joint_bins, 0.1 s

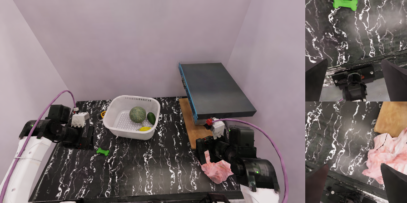R joints -5 46 68 -68 -22 -15, 188 -266 273, 68 31 -67, 36 -93 -7, 86. L joints -1 75 85 -79 9 8, 240 279 243, 35 -16 -92, -19 -98 10, 86. Camera -68 -53 856, 69 0 -73, -3 -100 -3

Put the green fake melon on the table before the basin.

128 128 128 128 128 128 255 124 133 129 135 133 134 233
